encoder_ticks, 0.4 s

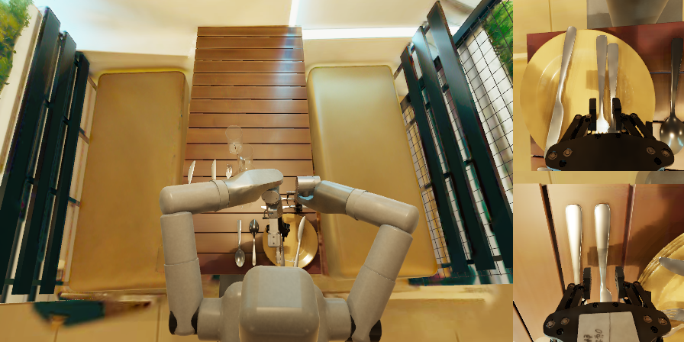R joints 106 24 -130 -91 -128 -43 -43, 418 -119 38, 0 0 -100, -100 -6 0, 28. L joints -106 9 122 -88 -36 -35 -62, 262 -43 106, -49 -20 -85, -5 98 -20, 18. Camera 68 54 1231, 39 0 -92, 4 -100 1
3249,2326,572,1012,594,1564,1554,28,847,2151,3440,1046,1638,1654,1348,18

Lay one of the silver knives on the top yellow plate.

3230,2324,571,1021,593,1567,1567,28,847,2151,3440,1046,1638,1654,1348,18
